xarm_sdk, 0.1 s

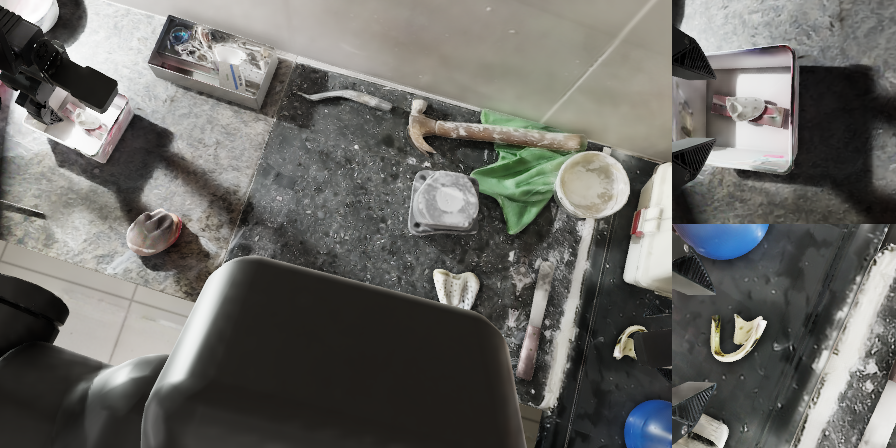R 278 -489 37, 0 0 -100, 91 42 0, 78. L 340 556 92, 2 20 -98, -99 11 1, 53. Camera 107 1 977, 20 7 -98, 32 -95 0
right.set_servo_cartesian([278.4, -488.6, 37.2, -179.7, 0.0, 114.7])
right.set_gripper_position(646)
left.set_servo_cartesian([339.6, 556.1, 92.0, 179.6, 11.4, -96.7])
left.set_gripper_position(436)

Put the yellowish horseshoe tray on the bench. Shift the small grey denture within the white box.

right.set_servo_cartesian([278.6, -486.5, 32.4, -179.7, -0.1, 114.7])
right.set_gripper_position(644)
left.set_servo_cartesian([339.8, 555.3, 85.9, 179.7, 11.4, -97.6])
left.set_gripper_position(369)
